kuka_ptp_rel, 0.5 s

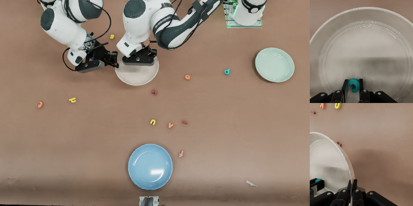R joints 22 3 15 -139 48 152 -3, 406 -155 162, 1 47 -89, -1 -89 -47, 5. L joints -29 35 -32 -93 18 121 -65, 379 -38 152, 0 0 -100, -1 -100 0, 24. Camera 870 36 1042, -31 -1 -95, -2 100 -1

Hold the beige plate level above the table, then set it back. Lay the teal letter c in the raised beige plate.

R: PTP_REL {A1 0.00, A2 0.00, A3 0.00, A4 0.10, A5 0.00, A6 -0.07, A7 0.00}
R: GRIP(0.2)
L: PTP_REL {A1 0.17, A2 -0.44, A3 -0.15, A4 -0.27, A5 -0.17, A6 -0.16, A7 0.04}
L: GRIP(36.9)
